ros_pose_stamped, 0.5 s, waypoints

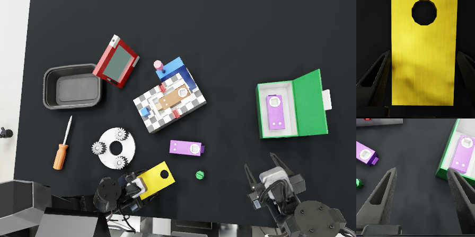R 261 -258 176, 74 35 -58, 43 -90 0, 55. L 176 59 12, 30 -51 -81, -86 -50 0, 72. Camera 299 -196 730, 11 22 -97, 2 -97 -22
right_pose: {position: {x: 0.2610, y: -0.2579, z: 0.1762}, orientation: {x: -0.866, y: -0.196, z: -0.448, w: 0.102}}
right_gripper: {position: 0.0549}
left_pose: {position: {x: 0.1760, y: 0.0588, z: 0.0125}, orientation: {x: 0.825, y: -0.474, z: 0.268, w: 0.153}}
left_gripper: {position: 0.0719}

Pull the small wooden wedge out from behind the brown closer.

right_pose: {position: {x: 0.2611, y: -0.2579, z: 0.1762}, orientation: {x: -0.866, y: -0.196, z: -0.448, w: 0.102}}
right_gripper: {position: 0.0561}
left_pose: {position: {x: 0.1763, y: 0.0581, z: 0.0125}, orientation: {x: 0.824, y: -0.474, z: 0.267, w: 0.155}}
left_gripper: {position: 0.0839}
